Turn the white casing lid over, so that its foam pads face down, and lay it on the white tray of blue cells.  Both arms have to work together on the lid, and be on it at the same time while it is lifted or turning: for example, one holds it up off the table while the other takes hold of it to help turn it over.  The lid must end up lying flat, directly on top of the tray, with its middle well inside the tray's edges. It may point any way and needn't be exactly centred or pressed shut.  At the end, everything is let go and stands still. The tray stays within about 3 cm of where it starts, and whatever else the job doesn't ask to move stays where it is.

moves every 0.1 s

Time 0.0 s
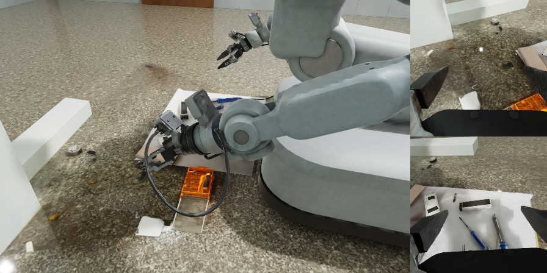C534 R511611547419558499499501600102e647516540 L465609391429557542551499586102e597527339

R500502495497500497478 L500506514500498497471
R500503490494500493478 L501512528500496495471
R497500490495500495484 L501507529501497496480
R496498492496500496500 L500507528500496494495
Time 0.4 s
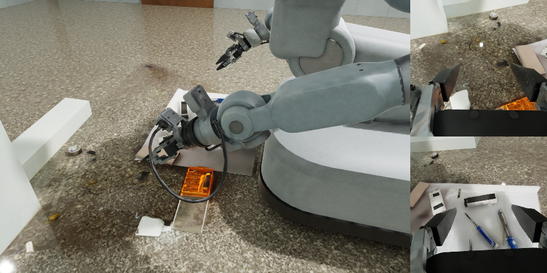C534 R512612544424564495500508600081e646516542 L465613398432563537546497589073e596532343

R498501491495500494500 L499510531499493492500
R497500491495499494500 L500509540501493491500
R497499495497499497500 L499504526501496495500
R497499495497500497500 L498504525501496495500
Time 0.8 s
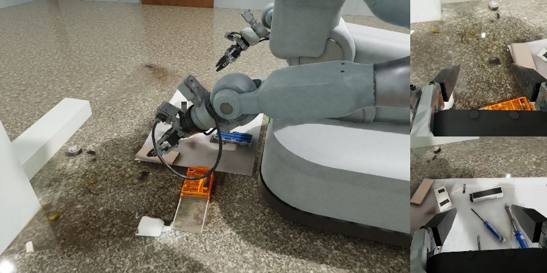C534 R512613541429570491501514599081e645517544 L466617409436570531537493593073e594541350

R499502492495500495500 L500511528500493491500
R497500490495500495500 L499510539501492491500e483529525
R498500494497500497500 L498504526501496495500e482515505
R497500494497500497500 L500506526500497495500
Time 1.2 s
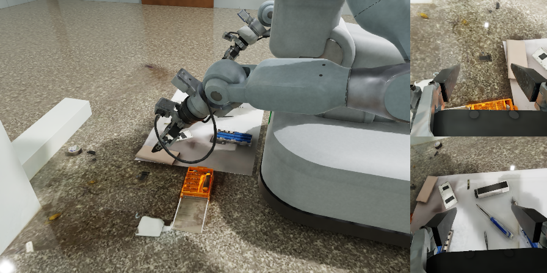C534 R512614538433573487502520598081e643518546 L466622419442577525528490596073e588550357

R499502491495500494500 L501512528499493491500
R497501490494500494500e488497518 L500512540501492490500e453521497
R497500494497499497500e489492519 L498506524499498495500e461511488
R499502494498499496500 L499507525499498495500
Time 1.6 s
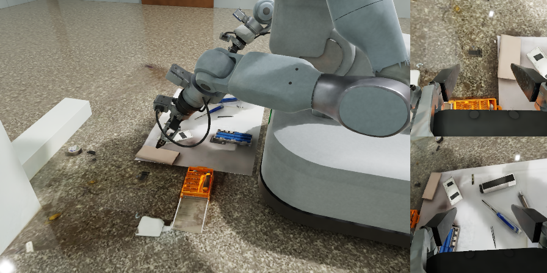C534 R511615535439577482504526596081e639517551 L467626430449584519517488598073e576557359

R500503491495500495500 L501513528499493491500
R498501490494500494500e484493521 L501513538501493490500e465522527
R498501495497500496500e484486525 L498507523500497495500e472511510
R500502496498499496500 L498508523499496495500
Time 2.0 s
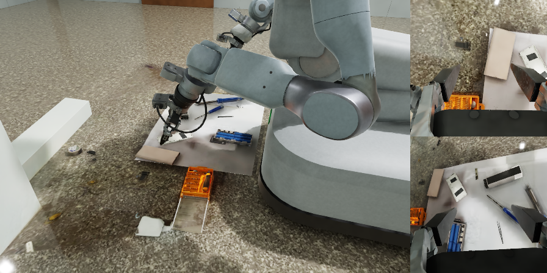C534 R511615531444580477507532594081e634515558 L467630440457589515507487599073e565563367

R501503491495499495500 L501513528499493491500
R499503492495500494500e481493521 L502513539501492489500e477516543
R498502496497500496500e481485524 L499508521500496494500e476507516
R499502496498499496500 L498508521499496495500
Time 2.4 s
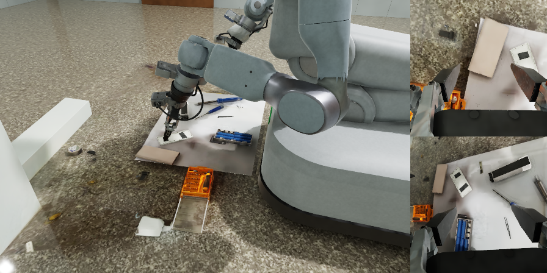C534 R511616529449581472508537592081e629513564 L468634451466593512498486599073e559568379

R501504492496500495500 L501513526498493492500
R499503491495500494500e480493517 L502514538500492490500e472507539
R499502496497500496500e478485521 L500509522500496493500e471503512
R499502498498499496500 L498509519499496494500
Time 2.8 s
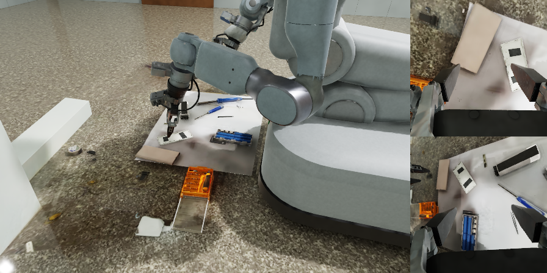C534 R511617525456583466512543590081e622510570 L468639462477597508487489599073e549570392

R501504492495500494500 L500512526499493492500
R498503492495500494500e482498512 L502514537500492489500e469499534
R498502496497500497500e481489515 L499510520499495493500e469498511
R499502498498500497500 L497509517498496495500
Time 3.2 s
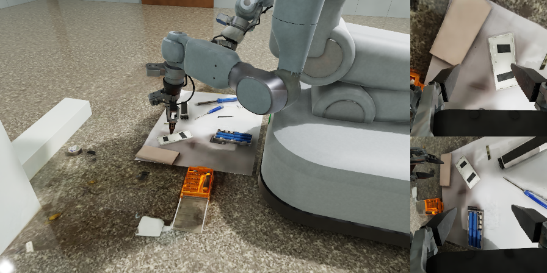C534 R511618522461584461515547587081e616510574 L469643472487599506477492597073e539570402

R501503493496500495500 L501512523499495492500
R499503493496500495500e486500507 L502511528500495492500e459492513
R498502496497501496500e483495510 L497509518498495494500e460491507
R499502501 L497506508498498497500
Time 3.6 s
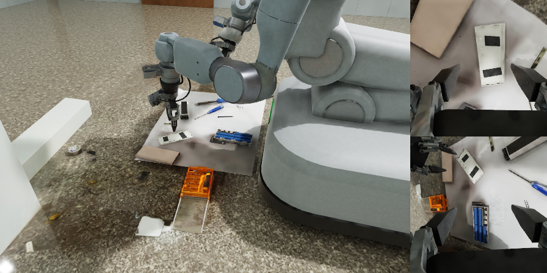C534 R511618519466584457518551584081e611510576 L469647482497600505469494595073e527567406

R499502498498500498500 L498504507498498497500
R500502496497500497500e489497506 L502505510499496495500e479493507
R499501496497500497500e486494508 L500504511499496495500e476491505
R500501499 L497504506499498497500
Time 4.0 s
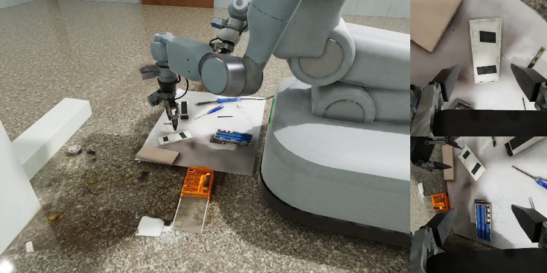C534 R511619518469583454520553583081e608509577 L470648485503600504464498593073e519564409

R499501499499500498500 L498504505499498497500
R500501498498500497500 L501503507500498497500e483493502
R499501498e489495506 L499502507500498498500e482492501
R499502498499501499500e487491507 L497503504499498498500
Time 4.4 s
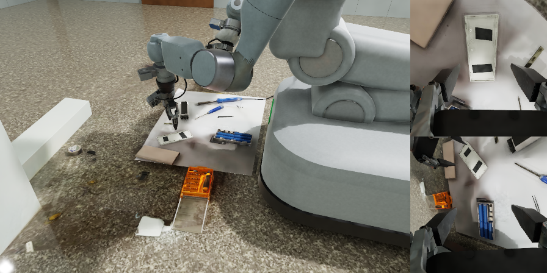C534 R511619516472583452521554581081e606510578 L470649488507600504461499592073e514562410

R501502500499500498500 L498503504
L500501503e490495500
Le491496497
L498500498
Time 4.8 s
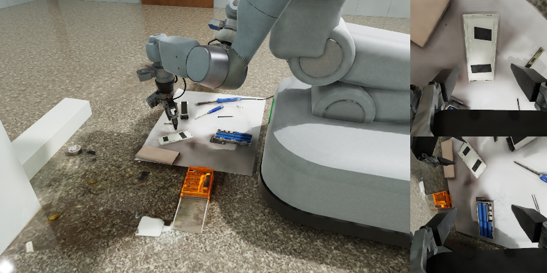C534 R511619516473583452522554581081e604509579 L470650489508600503460500592073e511561411

hold
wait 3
L502507498
L504515496
L505521494
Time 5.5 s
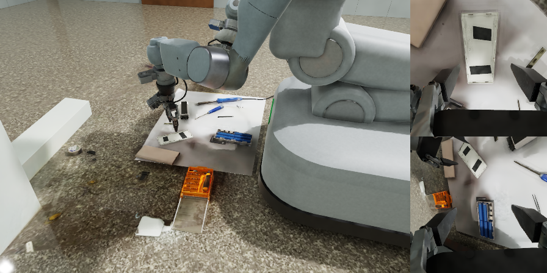C534 R511619516473583451522555581081e604508579 L470653489508600504460499592073e511561410

Re493492505 L503522494e487494496
Re492491505 L502522497e483492498
R500500503 L496522494
L499516496
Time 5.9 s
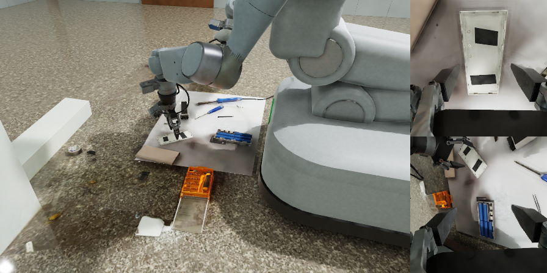C534 R511619516473583451522555581081e602507580 L471662488508600504460500592073e507559410

L501511498
L500505499e489494500
Re493491504 L500503499e486492498
Re494492504 L496501497499500501471
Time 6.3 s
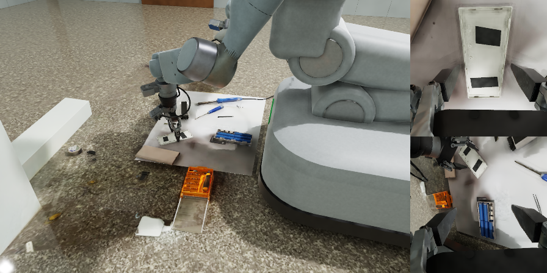C534 R511619516473583451522555581081e601506581 L471664488508600504460500592069e505557410

L498500498499500500471
L499500499500500500480
L500501499500500500488
L500501499500500500488
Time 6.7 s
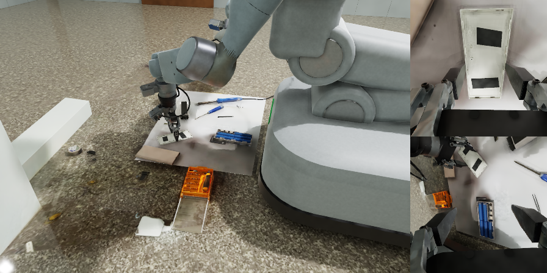C534 R511620516473583451522555581081e601506581 L471664488508600504460500592056e504557409

L500500499500500500488
R496499494495499501500 L501491499502501500490
R493499487491498502500 L501482499505501501490
R492502486490499502500 L501476501512503502490
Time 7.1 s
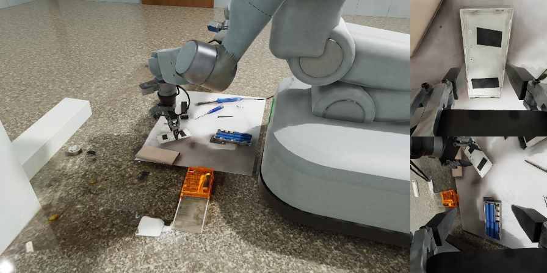C534 R509619512472578444520562576081e600508580 L471660487507599509461495592056e505558403

R493503486489499502500 L503474502518504503490
R493503486489498502500e489513498 L505475499519504503490e505499442
R492503487490498501500e487512499 L507474500520505503490e506496446
R491502487490498501500 L507474499519505504490
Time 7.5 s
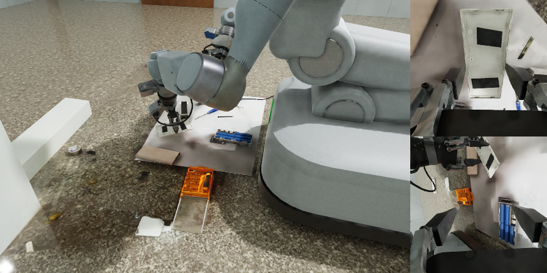C534 R506619506472567431516574565081e597514579 L472650486504594535468468589056e507558381

R492502486489498502500 L510475497519504503490
R492503486489498502500 L511475496519505503490
R493503486490499501500e483513498 L510477493519505503490
R492502486490499501500e480511499 L511478492518504503490
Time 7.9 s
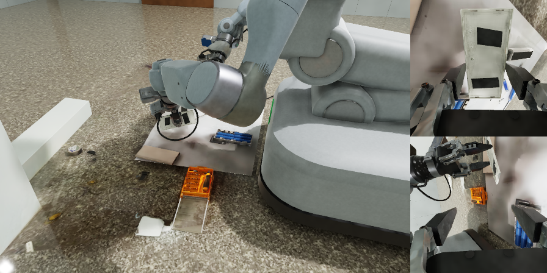C534 R503618499472554420512584552081e592521577 L476641485503580559476443578056e513554363

R492503486490498502500 L512480490518504504490
R492503486489498502500 L513481489518504504490
R493503486489498501500 L513482487518504503490
R492504487490498501500e476514495 L513483488518504503490
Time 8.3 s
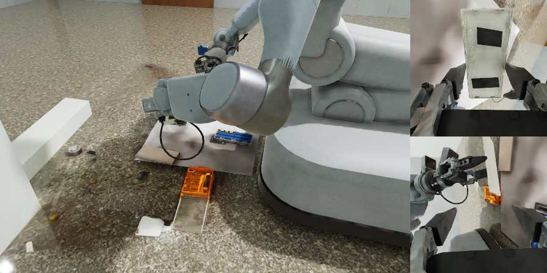C534 R500618493473539412508592538081e586528574 L480632481503561579484422561056e520549350

R491503486490498502500e473512495 L513486487518504503490
R492503487490498502500 L514488485517504503490
R493504486490498502500 L514490483517504503490e500489487
R492504486490498501500 L515490484517504502490e496491491
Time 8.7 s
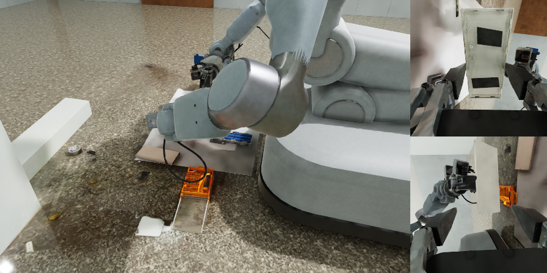C534 R496618487475523406504597523081e577534571 L486625476506537593491408537056e522546343

R492504487490498501500e472514488 L514494484515504502490
R495503493494499501500e477504495 L508497490509503502490
R497505495497499501500 L507499491507502501490
R496502493495499501500 L508494493510502502490e493499502
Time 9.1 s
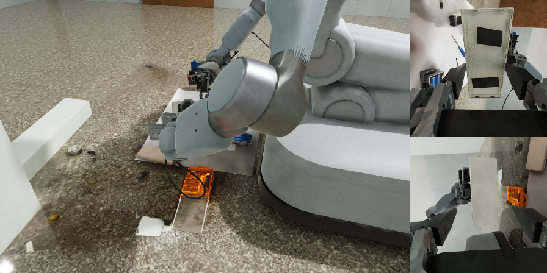C534 R494618483475513404502599513081e569538567 L490621472510521597495402521056e522545343

R496502490494498501500 L508497491509502501490e491499503
R497503493496499500500e482504493 L506499492506502501490
R496503495497499500500e482501495 L503499495506502502490
R498502494497498501500 L504498497507502502490
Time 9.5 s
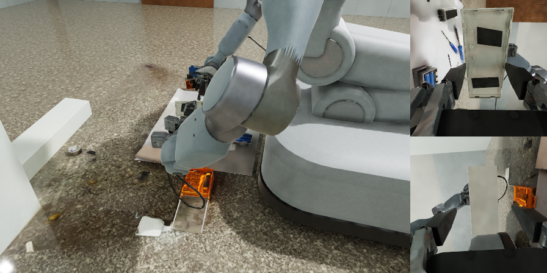C534 R493618480477506403501600506081e563541564 L493620470512510599498401510056e520546345

R497502493496499501500 L502499497507501501490
R498502494496499501500 L502500496507501501490
R498503494496499501500 L503500496507502502490e491504510
R499502496e488501495 L501501497503501501490e491500506
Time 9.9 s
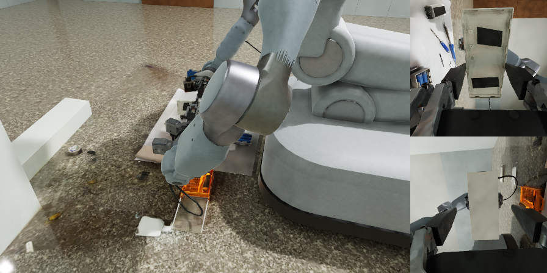C534 R491618478477499403500600499081e559544560 L494619468514500599499400500056e518548348

R499502499e492497500 L499502499
R501502500
hold
hold
hold
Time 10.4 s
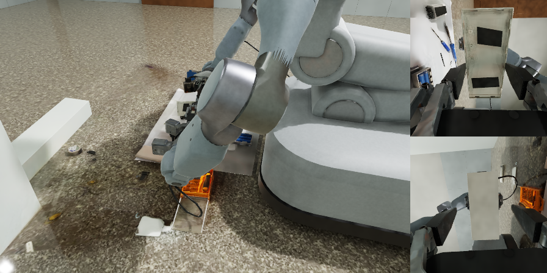C534 R491618478478499403500600499081e557544559 L494619468514501599499400501056e517548348

hold
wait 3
R496500491500500500493
R493500484500500500493
R492497482500500500495
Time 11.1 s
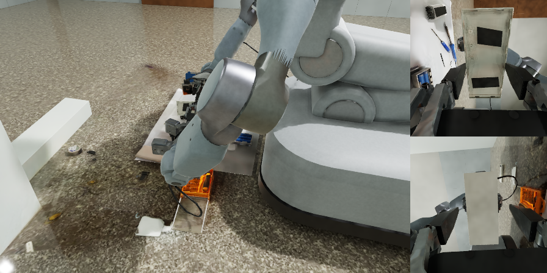C534 R490619474478500402500600500075e556545558 L494619468514501599499400501056e517548348

R495497490
R496498492
R496499491e491498498
R496498490e490498498
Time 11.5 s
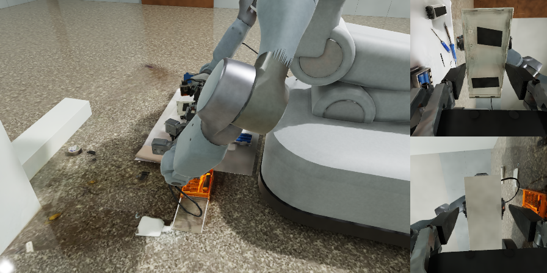C534 R488618471478500403500600500074e555545558 L494619468514501599499400501056e517548348

R499500492
R498500493
R498499493
R498499495
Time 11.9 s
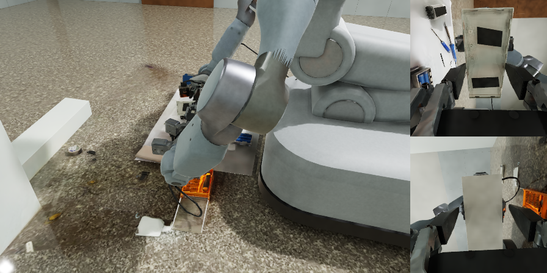C534 R488618468478500402500600500074e553544557 L494619468514501599499400501056e517548348

R498499496499500500494e493498499
R498499496499500499494e492497499
R500501497500500499472
R500501500500500500475
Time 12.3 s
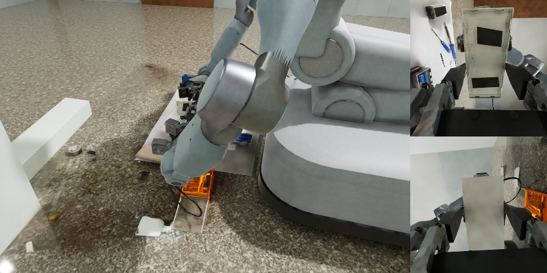C534 R487618467478500402500600500059e552544557 L494619468514501599499400501056e517548348

R501500500500500500483
R501499500500500500489
R500499500500500500489
R500499499500500500489
